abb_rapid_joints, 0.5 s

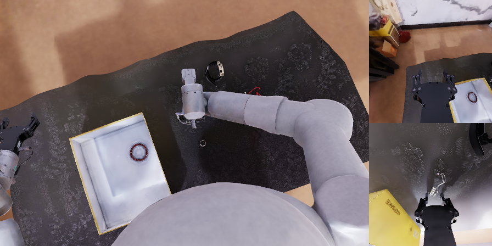R joints 40 18 -86 -62 127 21 -57, 349 -99 25, 0 1 -100, -25 -97 -1, 40. L joints 17 33 -12 -104 -26 39 -16, 456 365 265, 78 -15 -60, -17 -99 2, 69. Camera 142 -6 1194, 17 -6 -98, -32 -95 0
T_ROB_R: MoveAbsJ [39.8,18.4,-85.8,-61.6,127.3,21.0,-56.6], vmax, fine, tool0;
T_ROB_R: g_MoveTo 40.5;
T_ROB_L: MoveAbsJ [16.7,33.2,-12.1,-104.2,-26.3,38.6,-16.2], vmax, fine, tool0;
T_ROB_L: g_MoveTo 69.4;

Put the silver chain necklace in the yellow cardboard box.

T_ROB_R: MoveAbsJ [39.8,16.0,-86.1,-58.2,127.0,21.0,-56.0], vmax, fine, tool0;
T_ROB_R: g_MoveTo 42.3;
